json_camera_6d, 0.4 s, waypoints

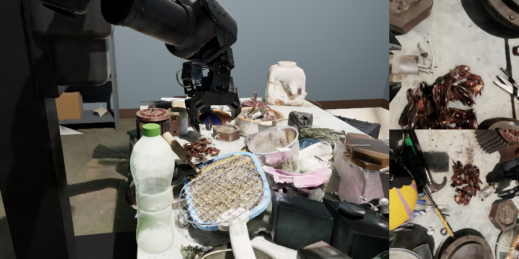R 55 -34 886, -1 64 77, 100 1 0, 87. L 31 -3 1230, 20 97 15, -87 25 -43, 38. Camera 476, 1 -94 -34
{"right": {"position": [0.055, -0.034, 0.886], "rotation": [0.008, -0.771, 0.637, 1.000, 0.010, 0.000], "gripper": 0.087}, "left": {"position": [0.031, -0.003, 1.230], "rotation": [0.452, 0.043, -0.891, -0.869, 0.249, -0.428], "gripper": 0.038}}

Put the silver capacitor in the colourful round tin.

{"right": {"position": [0.056, -0.034, 0.886], "rotation": [0.009, -0.771, 0.637, 1.000, 0.011, 0.000], "gripper": 0.046}, "left": {"position": [0.039, 0.017, 1.227], "rotation": [0.453, 0.147, -0.879, -0.870, 0.289, -0.400], "gripper": 0.039}}
